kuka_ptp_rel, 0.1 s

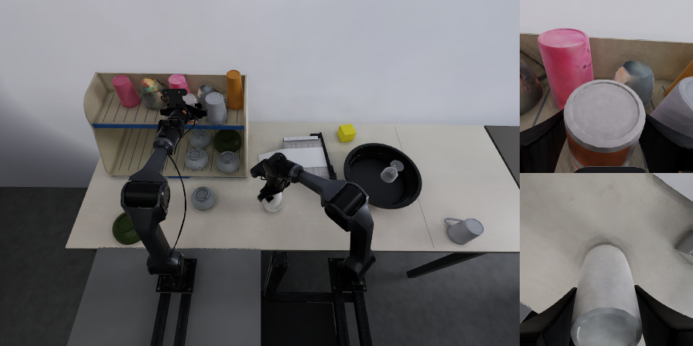R joints 46 111 -81 0 63 1, 276 -44 104, 0 1 -100, 67 -74 -1, 59. L joints 0 103 -83 -2 10 2, 553 278 293, 90 -3 -44, -3 -100 1, 69. Camera -181 33 1017, 52 -2 -86, -1 -100 2

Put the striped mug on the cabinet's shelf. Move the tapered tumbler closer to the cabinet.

R: PTP_REL {A1 0.02, A2 0.03, A3 0.11, A4 0.00, A5 -0.12, A6 0.04}
R: GRIP(18.2)
L: PTP_REL {A1 -0.01, A2 0.00, A3 0.17, A4 0.05, A5 -0.15, A6 -0.05}
L: GRIP(27.7)
